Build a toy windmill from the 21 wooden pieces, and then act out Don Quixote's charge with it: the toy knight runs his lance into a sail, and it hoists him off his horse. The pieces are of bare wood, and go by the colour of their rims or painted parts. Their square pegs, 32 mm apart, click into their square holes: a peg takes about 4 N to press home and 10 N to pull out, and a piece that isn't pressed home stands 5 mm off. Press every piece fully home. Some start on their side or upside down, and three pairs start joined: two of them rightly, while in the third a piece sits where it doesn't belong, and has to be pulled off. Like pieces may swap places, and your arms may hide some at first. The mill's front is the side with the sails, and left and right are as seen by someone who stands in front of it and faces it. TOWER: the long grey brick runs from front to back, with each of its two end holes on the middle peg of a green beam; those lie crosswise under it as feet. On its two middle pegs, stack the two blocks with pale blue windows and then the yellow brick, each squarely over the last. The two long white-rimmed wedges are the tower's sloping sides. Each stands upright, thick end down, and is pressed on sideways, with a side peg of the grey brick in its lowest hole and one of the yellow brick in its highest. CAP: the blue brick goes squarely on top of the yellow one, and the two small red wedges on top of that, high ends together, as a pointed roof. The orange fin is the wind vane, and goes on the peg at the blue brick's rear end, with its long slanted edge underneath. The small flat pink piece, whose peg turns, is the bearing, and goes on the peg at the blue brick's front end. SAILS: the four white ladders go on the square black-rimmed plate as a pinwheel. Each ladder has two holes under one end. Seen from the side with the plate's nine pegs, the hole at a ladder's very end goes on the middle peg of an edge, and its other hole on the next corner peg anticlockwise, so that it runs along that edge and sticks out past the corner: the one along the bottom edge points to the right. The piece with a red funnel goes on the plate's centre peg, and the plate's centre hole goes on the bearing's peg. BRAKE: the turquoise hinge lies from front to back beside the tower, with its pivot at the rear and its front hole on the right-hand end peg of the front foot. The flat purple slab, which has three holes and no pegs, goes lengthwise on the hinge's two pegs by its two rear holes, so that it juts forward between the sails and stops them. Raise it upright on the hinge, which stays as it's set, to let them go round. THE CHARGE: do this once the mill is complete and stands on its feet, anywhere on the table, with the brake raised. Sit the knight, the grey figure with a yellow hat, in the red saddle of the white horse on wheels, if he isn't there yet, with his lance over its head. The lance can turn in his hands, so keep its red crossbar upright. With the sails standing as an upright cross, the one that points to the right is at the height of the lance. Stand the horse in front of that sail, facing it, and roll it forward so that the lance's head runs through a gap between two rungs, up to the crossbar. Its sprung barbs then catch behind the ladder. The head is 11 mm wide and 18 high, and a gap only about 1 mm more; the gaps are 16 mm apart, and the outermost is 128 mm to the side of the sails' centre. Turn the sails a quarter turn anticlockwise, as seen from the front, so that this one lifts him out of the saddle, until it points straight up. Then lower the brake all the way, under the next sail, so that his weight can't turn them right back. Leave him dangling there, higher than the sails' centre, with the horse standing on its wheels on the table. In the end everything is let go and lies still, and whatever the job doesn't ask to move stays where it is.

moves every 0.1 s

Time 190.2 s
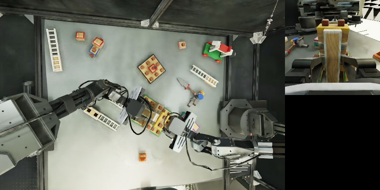C604 R558659220461590520452498412031 L545658228584526453548500587031

R498497501
R498498502
R498498502
R498498502
R498500503
R498500503
R498500502
R499501503
R499501503
R499502502
R500502502
R501503501
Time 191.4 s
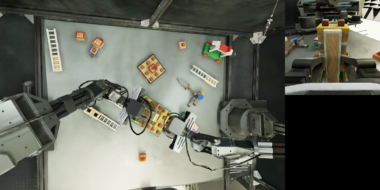C604 R558659219460590519452498412031 L545658227584526453549500587031

R501503501
R501503500
R502503499
R502503499
